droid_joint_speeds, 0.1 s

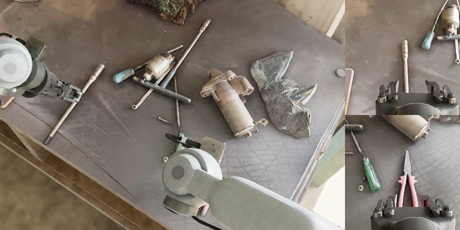R joints 26 54 -84 111 144 -4 65, 449 -78 46, 34 1 -94, 7 -100 1, 50. L joints -32 -21 87 -105 -119 31 -38, 496 327 74, 43 -2 -90, -4 -100 1, 60. Camera 143 -148 956, 41 22 -88, 47 -88 0

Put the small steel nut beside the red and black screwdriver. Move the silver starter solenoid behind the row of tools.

[0.04, 0.04, 0.00, 0.06, -0.05, -0.11, -0.08, 0.66, 0.06, -0.31, -0.03, 0.22, -0.01, -0.08, 0.03, 0.31]
